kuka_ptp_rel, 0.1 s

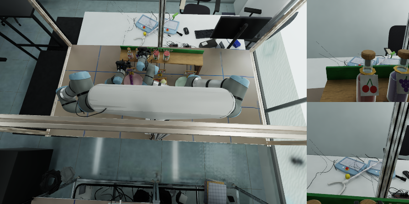R joints 27 -16 69 -82 45 64, 664 146 379, 90 -6 -42, -3 -100 7, 31. L joints -33 -92 -117 -139 -51 -55, 567 345 328, 94 -9 -32, -10 -100 1, 62. Camera -233 23 1540, 29 2 -96, 4 -100 -1

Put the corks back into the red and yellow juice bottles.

R: PTP_REL {A1 0.02, A2 -0.15, A3 0.00, A4 0.40, A5 0.09, A6 0.26}
R: GRIP(17.7)
L: GRIP(62.1)
